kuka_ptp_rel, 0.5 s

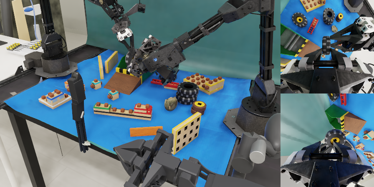R joints 27 14 23 -84 75 -112, -4 -23 204, 79 57 -23, -48 34 -81, 46. L joints -3 1 11 7 51 -45, -2 20 206, 8 -47 -88, -79 -56 23, 31. Camera -777 -448 546, 75 42 -51, 49 -87 0

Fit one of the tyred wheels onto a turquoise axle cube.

R: PTP_REL {A1 -0.55, A2 0.32, A3 -0.25, A4 -0.34, A5 -0.44, A6 0.01}
R: GRIP(47.0)
L: GRIP(0.0)
